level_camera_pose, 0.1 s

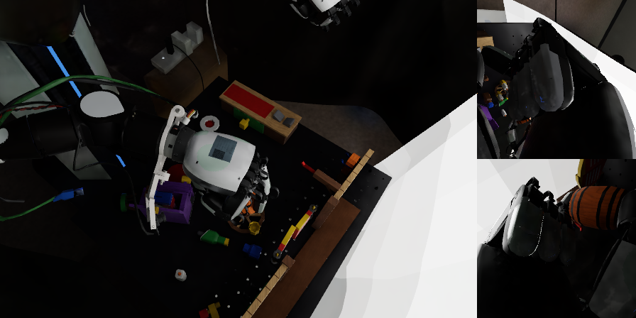R 1 503 191, 41 90 12, -88 36 29, 49, tips 38 108 71, 39 35 77, 24 75 5, 40 72 -8, 55 71 -20. L 136 428 547, -18 98 10, 74 20 -65, 0, tips 20 -84 76, 18 -57 77, 14 -73 18, 31 -74 7, 48 -74 -3. Camera 665, 0 88 48, 100 0 0
R500626298541590512412536529049t500500500i500500500m500500500r500500500l500500500 L534607387482598510574520435000t500500500i500500500m500500500r500500500l500500500

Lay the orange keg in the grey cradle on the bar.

R504625304540592506409539515000 L534607387482598510573520435000
